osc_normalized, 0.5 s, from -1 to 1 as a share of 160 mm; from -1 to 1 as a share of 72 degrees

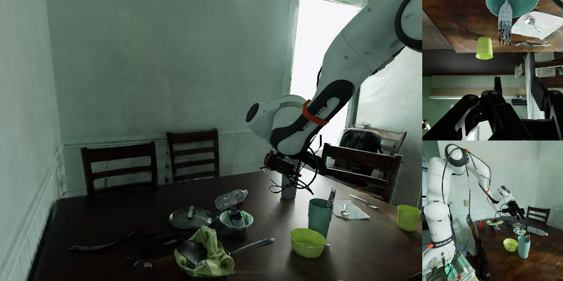R 361 427 288, 70 -41 -59, 51 86 0, 40. Camera -563 163 573, 75 62 -22, 64 -77 2

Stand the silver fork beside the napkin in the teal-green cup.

[0.001, 0.002, -0.001, 0.000, 0.000, 0.000, 0.09]
